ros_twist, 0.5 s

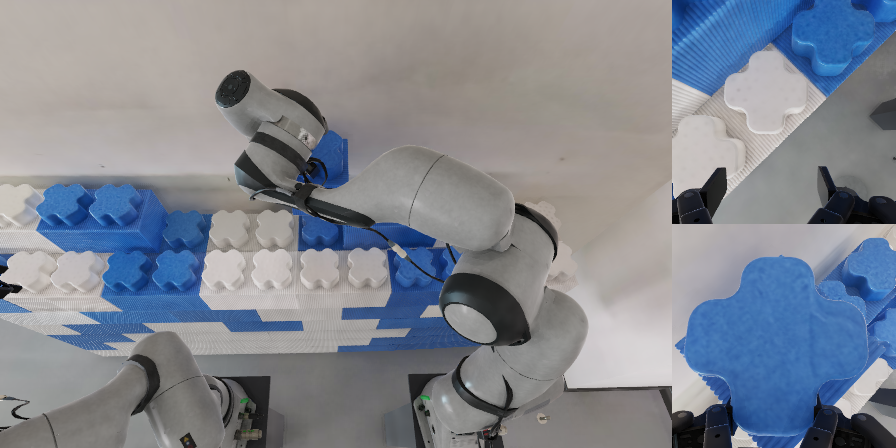R 506 74 1300, 30 -28 -91, -71 -70 -2, 57. L 303 857 1079, 20 -18 -96, -69 -72 -1, 78. Camera -80 21 2019, 50 -3 -86, -2 -100 2

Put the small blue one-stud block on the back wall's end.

right_twist: {linear: {x: 0.006, y: -0.229, z: 0.049}, angular: {x: 0.00, y: 0.00, z: 0.01}}
right_gripper: {position: 0.016}
left_twist: {linear: {x: 0.002, y: -0.001, z: -0.002}, angular: {x: 0.00, y: 0.00, z: 0.01}}
left_gripper: {position: 0.078}
